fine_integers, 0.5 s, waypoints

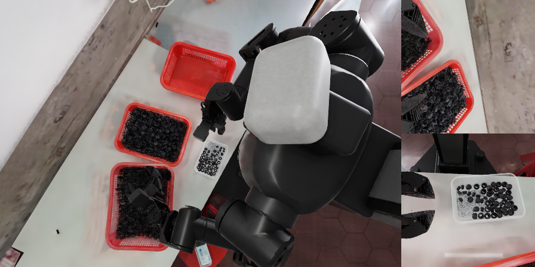R 173 -1 118, -23 18 -95, 97 3 -23, 19. L 377 331 220, 78 -23 -58, -29 -96 -1, 92. Camera 172 149 1123, 6 -10 -99, -87 -49 0
17327,-61,11818,-19973,-20214,501,1923,37706,33093,22002,26534,-4002,13784,9240

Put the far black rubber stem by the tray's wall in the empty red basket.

13549,4123,8333,-18266,-22650,2191,1932,37706,33093,22002,26534,-4002,13784,9240
